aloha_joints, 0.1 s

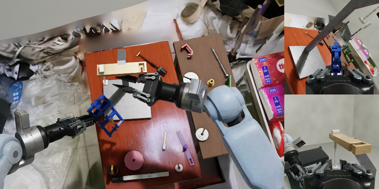R joints -55 63 14 106 21 -17 -46, 463 27 349, 39 90 -17, 92 -40 0, 20. L joints 52 -31 7 -98 -77 28 26, 410 111 201, 33 -83 -46, -49 -56 67, 24. Camera 108 6 1352, 30 -4 -95, -13 -99 0
[0.913, -0.545, 0.130, -1.717, -1.353, 0.480, 0.462, 0.23, -0.956, 1.091, 0.240, 1.847, 0.362, -0.297, -0.794, 0.20]

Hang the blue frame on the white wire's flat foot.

[0.803, -0.531, 0.207, -1.670, -1.229, 0.433, 0.594, 0.00, -0.956, 1.091, 0.240, 1.847, 0.362, -0.297, -0.794, 0.19]
